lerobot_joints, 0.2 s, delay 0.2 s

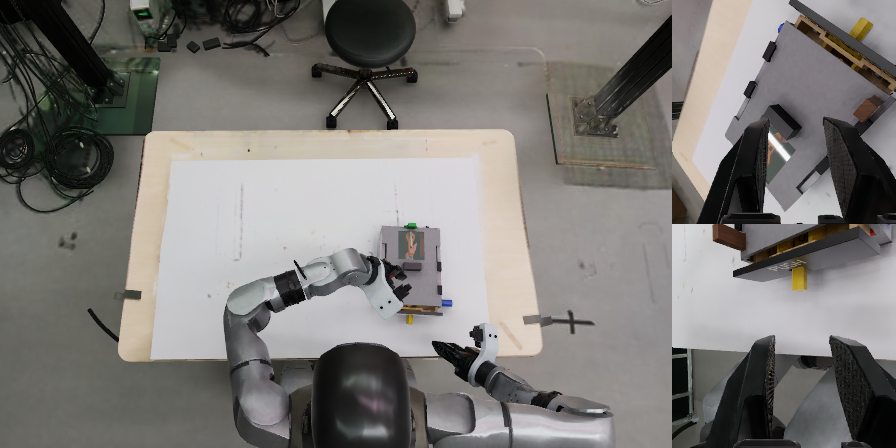R joints 25 -97 46 -26 108 -17 26, 124 -190 112, 51 56 -65, -4 -74 -67, 29. L joints -71 28 -67 3 8 1 -54, 245 -99 160, -1 -63 -77, -46 69 -56, 30. Camera 65 38 1115, 31 -1 -95, -1 -100 1
{"right_j1.pos": 25.3, "right_j2.pos": -97.1, "right_j3.pos": 45.6, "right_j4.pos": -26.1, "right_j5.pos": 108.1, "right_j6.pos": -17.2, "right_j7.pos": 26.4, "right_grip.pos": 35, "left_j1.pos": -70.8, "left_j2.pos": 27.7, "left_j3.pos": -67.2, "left_j4.pos": 2.8, "left_j5.pos": 8.3, "left_j6.pos": 0.6, "left_j7.pos": -53.8, "left_grip.pos": 36}

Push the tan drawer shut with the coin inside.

{"right_j1.pos": 25.3, "right_j2.pos": -96.7, "right_j3.pos": 45.6, "right_j4.pos": -26.5, "right_j5.pos": 108.6, "right_j6.pos": -18.0, "right_j7.pos": 27.5, "right_grip.pos": 36, "left_j1.pos": -71.1, "left_j2.pos": 27.3, "left_j3.pos": -66.5, "left_j4.pos": 2.1, "left_j5.pos": 7.8, "left_j6.pos": 0.8, "left_j7.pos": -54.2, "left_grip.pos": 38}
